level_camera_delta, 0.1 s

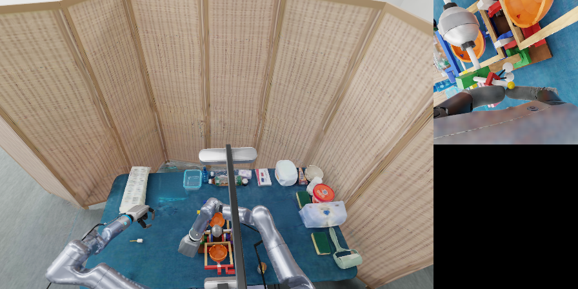R -100 1099 405, 28 78 55, -37 62 -69, 0, tips -8 104 106, -23 117 131, -28 81 85, -45 83 78, -63 85 72. L -323 1061 483, 56 81 -18, 14 12 98, 26, tips -5 93 119, 14 120 146, 16 84 79, 34 90 74, 51 88 66. Camera 1247, 0 72 69, 100 0 0

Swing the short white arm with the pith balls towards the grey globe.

R514499498500500500500t500500500i500500500l500500500 L500500500500500500505t500500500i500500500
